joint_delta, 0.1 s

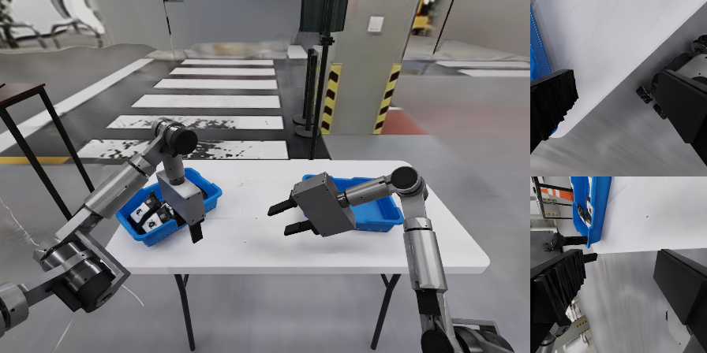R joints 153 -100 -56 -78 32 99 28, 623 -46 184, 21 77 -60, -16 -58 -80, 63. L joints 6 93 -77 -53 -26 117 2, 648 206 124, -2 0 -100, -71 -70 1, 72. Base. Camera 170 -1 651, 81 0 -59, 0 -100 1

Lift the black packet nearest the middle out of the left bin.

B510503500
